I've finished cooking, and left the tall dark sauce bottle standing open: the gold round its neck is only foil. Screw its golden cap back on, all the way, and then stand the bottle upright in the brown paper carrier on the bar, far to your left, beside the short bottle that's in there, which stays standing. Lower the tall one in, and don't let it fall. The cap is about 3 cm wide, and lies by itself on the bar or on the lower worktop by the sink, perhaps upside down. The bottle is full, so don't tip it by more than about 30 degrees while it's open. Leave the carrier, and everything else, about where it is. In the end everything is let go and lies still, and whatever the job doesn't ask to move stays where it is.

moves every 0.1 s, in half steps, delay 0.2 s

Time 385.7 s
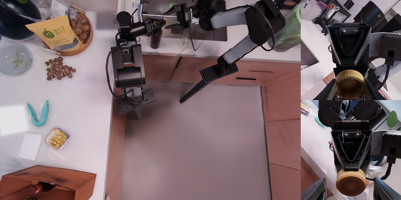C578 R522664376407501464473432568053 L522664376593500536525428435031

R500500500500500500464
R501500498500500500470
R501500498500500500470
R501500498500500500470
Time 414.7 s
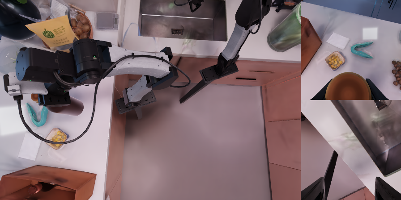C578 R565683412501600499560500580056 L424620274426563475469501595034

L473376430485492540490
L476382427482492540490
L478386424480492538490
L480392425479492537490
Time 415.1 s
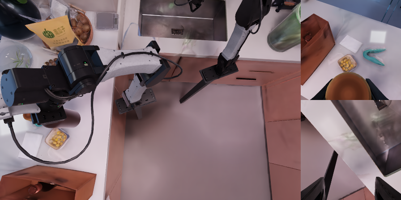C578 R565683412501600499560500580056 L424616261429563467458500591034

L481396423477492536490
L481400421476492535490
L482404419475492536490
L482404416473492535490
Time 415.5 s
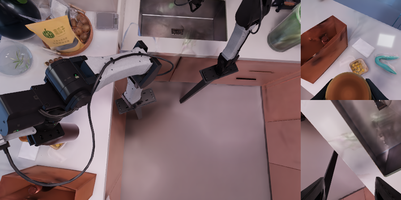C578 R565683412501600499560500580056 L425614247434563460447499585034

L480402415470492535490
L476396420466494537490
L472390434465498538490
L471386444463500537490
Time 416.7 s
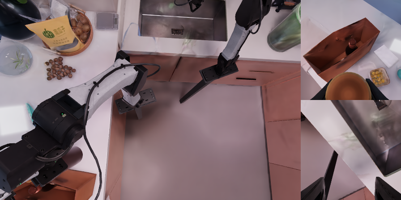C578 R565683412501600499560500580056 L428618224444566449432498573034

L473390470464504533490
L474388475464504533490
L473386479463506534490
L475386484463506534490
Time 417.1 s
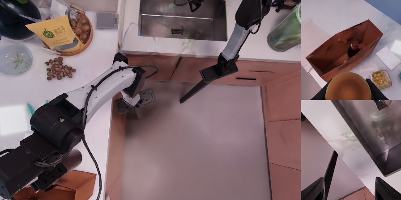C578 R565683412501600499560500580056 L428618221445566448430498572034

L475386484463506534490
L473386485463506534490
L473386485463506534490
L473390485464506533490
L476400485467506530490
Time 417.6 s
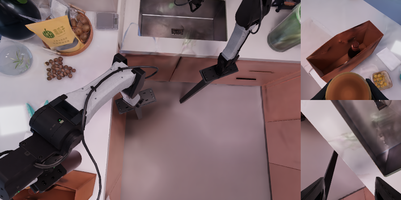C578 R565683412501600499560500580056 L428617221445565448430498572034

L480420483472504524490
L485440484477502517490
L489456485481500513490
L493464486485498511490
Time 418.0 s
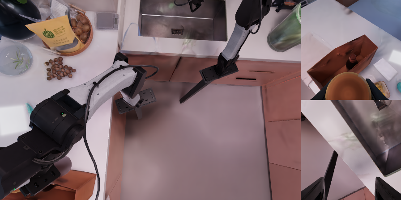C578 R565683412501600499560500580056 L426609220438556445433498574034

L495468488487498510490
L496474492489498507490
L498482496490498505490
L501490498
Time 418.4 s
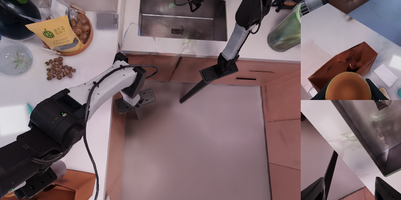C578 R565683412501600499560500580056 L425606219436551443433499574034

L501496498
L500504497
L497512495
L495514493
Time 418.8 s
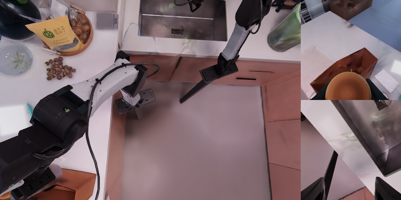C578 R565683412501600499560500580056 L425603219435546440432500574034

L497512495
L498508496
L497506497
L497506497
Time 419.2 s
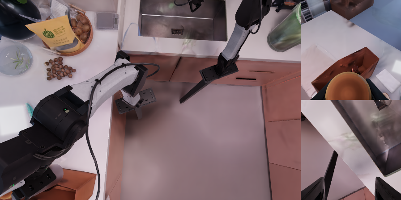C578 R565683412501600499560500580056 L425604219436547440432500573034

L497502497
L497502497
L498504490
L497504482
L495506454501498498490
L493508425501496498490
L495504425
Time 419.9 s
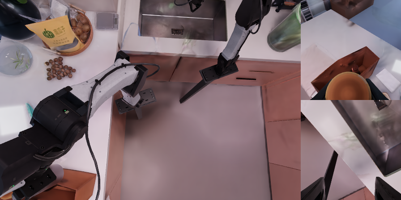C578 R565683412501600499560500580056 L425605218436548440432500573034

L499502423497496500490
L500496429497498500490
L498486438
L494490448
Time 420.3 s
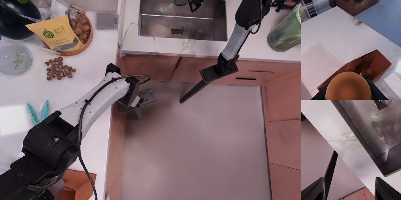C578 R565683412501600499560500580056 L424608205440550438428499569034

L497504463501502498490
L493518481505504497490
L491526489507504495490
L488540492509506492490
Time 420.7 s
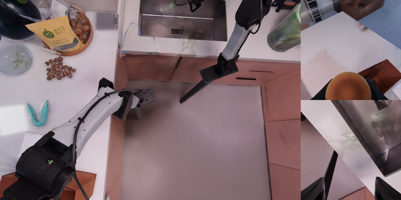C578 R565683412501600499560500580056 L423607194441548435426501567034

L484550491511506491490
L476576485513506488490
L473598479516504485490
L476590479513502488490
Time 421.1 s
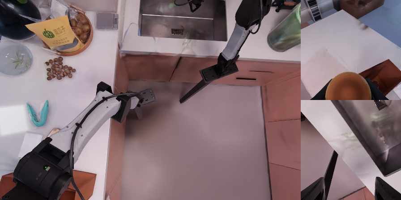C578 R565683412501600499560500580056 L422610192441550436426500568034

L482580490508502491490
L487572497501504496490
L490564502
L500550516493502499490
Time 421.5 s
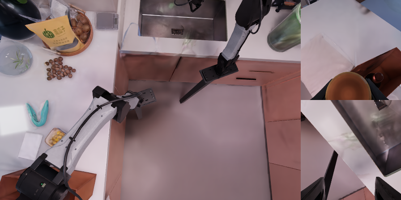C578 R565683412501600499560500580056 L419629187445560442426499568034

L503528521487504502490
L503514521484504507490
L503516518484504507490
L501528514486504507490
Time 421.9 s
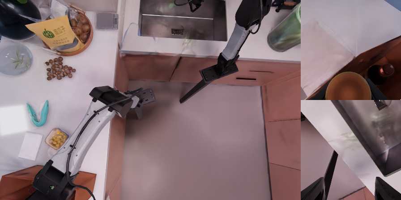C578 R565683412501600499560500580056 L419648187448565445426498567034

L500534513489504504490
L500534513492504504490
L501526514492504504490
L501498514492504504490
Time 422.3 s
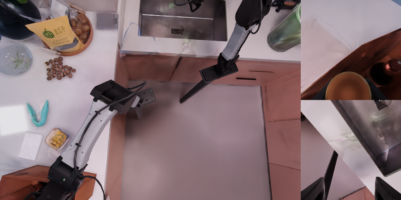C578 R565683412501600499560500580056 L419659188447563443426499567034

L500488516492504504490
L501482514492504504490
L501482514492504504490
L504492520
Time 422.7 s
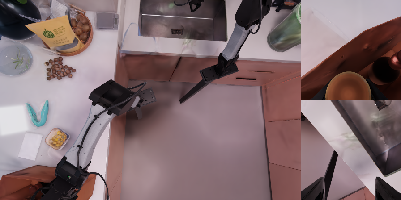C578 R565683412501600499560500580056 L419667188447563443426499567034

L505498522498504499490
L506504524503504497490
L505506522504504495490
L505512522507504495490
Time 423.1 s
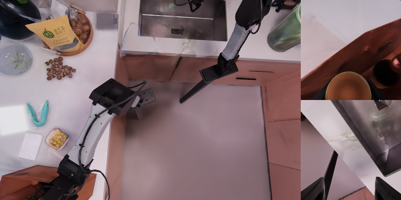C578 R565683412501600499560500580056 L419667188446560441426500568034

L506518524508504494490
L508522525509504492490
L509526526509504492490
L508528528512504492490
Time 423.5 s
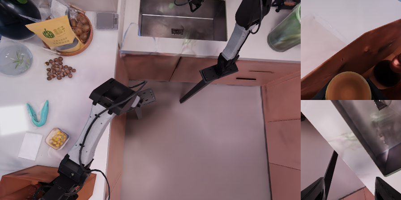C578 R565683412501600499560500580056 L419667188446559441426500568034

L508528528512504492490
L509528526512504492490
L508528528512504492490
L508528528512504492490
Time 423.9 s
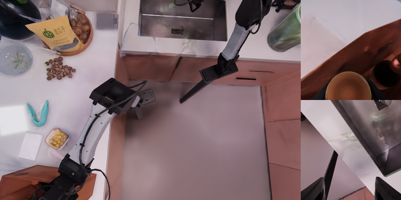C578 R565683412501600499560500580056 L419667188445559440426500568034

L509528526512504492490
L509528526513504490490
L508528525513502490490
L509528523513502490490
L510528522515500492490
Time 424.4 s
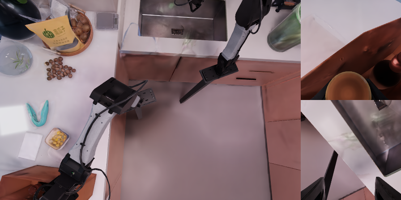C578 R565683412501600499560500580056 L419667188445558440427501568034

L512526520514500493490
L511526518514498493490
L510526516512500495490
L508526512511500493490
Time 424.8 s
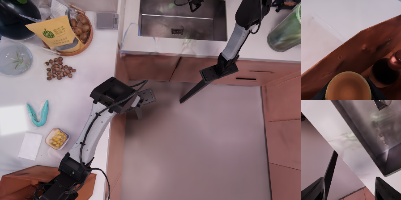C578 R565683412501600499560500580057 L419667189445559441427501569034

L507526511510500495490
L505524510510500495490
L505524510510500495490
L505524510510500495490
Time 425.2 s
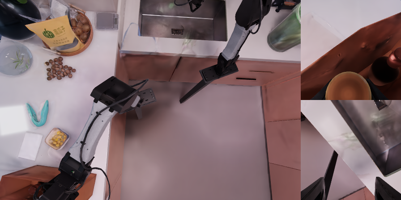C578 R565683412501600499560500580057 L419667190445560442427501569034

L504524508510500495490
L505522507510500495490
L505522507508500496490
L503520505508500496490
L503520505508500496490
L503520505507500495490
L503518505507500495490
L503518505505500497490
L502516504505500497525
L502514504505500497525
L500510503504500498522
L492488491492500504500
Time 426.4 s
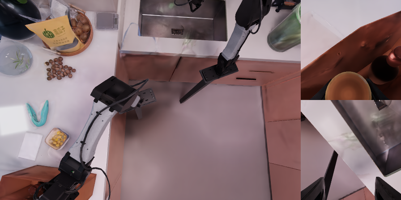C578 R565683412501600499560500580057 L420668191446562443427500569046

L492474491490500505500
L494460492489500504500
L505424504489502504500
L515390513488502505500
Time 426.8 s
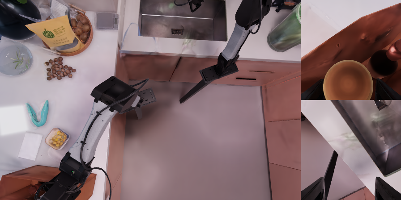C578 R565683412501600499560500580057 L421669192447565445427498568057

L529364525484502507500
L536342528477500509500
L528356513472500511500
L521384497472498511500
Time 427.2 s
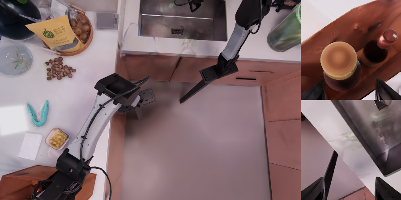C578 R565683412501600499560500580057 L424663199448570451428495569057

L510420479472498511500
L500440469474498509500
L496440462471498509500
L492436459468498512500
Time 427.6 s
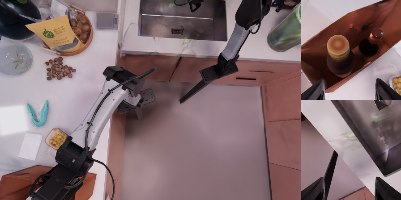C578 R565683412501600499560500580057 L428654205448571452428495569057

L492432457467498514500
L492432457467498514500
L489432457467498514500
L488434461468500512500
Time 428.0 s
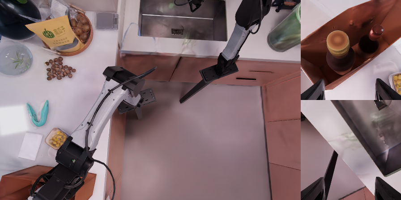C578 R565683412501600499560500580057 L429655205449572452428495569057

L486440467471500512500
L488452471477498509500
L491466477482498509500
L493478481488498505500
